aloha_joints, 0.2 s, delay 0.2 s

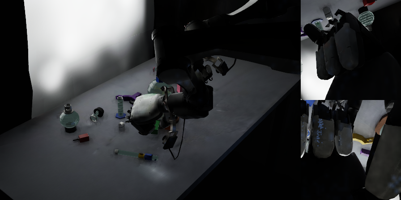R joints -17 -95 76 -37 -88 22, 371 -60 70, -24 43 -87, -63 61 48, 31, tips 43 102 69, 46 45 74, 27 74 5, 40 74 -9, 51 73 -27. L joints 52 -63 42 99 77 -94, 390 173 61, 46 -73 -50, 84 54 -2, 34, tips 35 -103 70, 35 -43 71, 12 -75 5, 24 -76 -10, 38 -77 -26. Camera -248 942 737, 56 -66 -51, -76 -65 0
[0.902, -1.106, 0.734, 1.730, 1.339, -1.643, 0.35, 0.035, -0.103, 0.070, 0.035, -0.043, 0.071, 0.012, -0.075, 0.005, 0.024, -0.076, -0.010, 0.038, -0.077, -0.026, -0.301, -1.660, 1.328, -0.642, -1.532, 0.379, 0.32, 0.043, 0.102, 0.069, 0.046, 0.045, 0.074, 0.027, 0.074, 0.005, 0.040, 0.074, -0.009, 0.051, 0.073, -0.027]

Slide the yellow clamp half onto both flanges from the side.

[0.902, -1.106, 0.734, 1.730, 1.339, -1.643, 0.42, 0.035, -0.103, 0.070, 0.035, -0.043, 0.071, 0.012, -0.075, 0.005, 0.024, -0.076, -0.010, 0.038, -0.077, -0.026, -0.294, -1.664, 1.346, -0.775, -1.550, 0.348, 0.38, 0.043, 0.101, 0.069, 0.046, 0.045, 0.074, 0.027, 0.074, 0.005, 0.040, 0.074, -0.009, 0.051, 0.073, -0.027]
